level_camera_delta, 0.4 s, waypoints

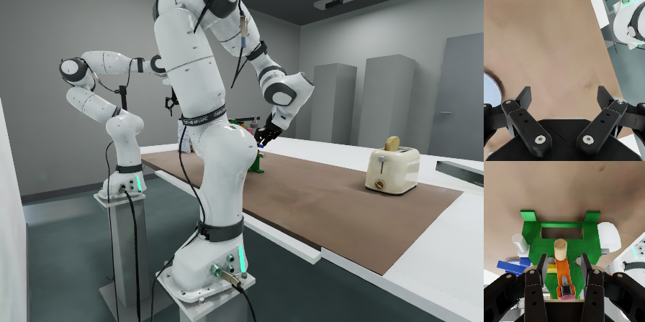R 82 160 1076, -42 75 51, -78 0 -63, 46. L -348 56 1412, -1 100 0, -97 0 -25, 87. Camera 327, 0 22 98, 100 0 0

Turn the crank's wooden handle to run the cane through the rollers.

R502501505501500501500 L499500499500500500501
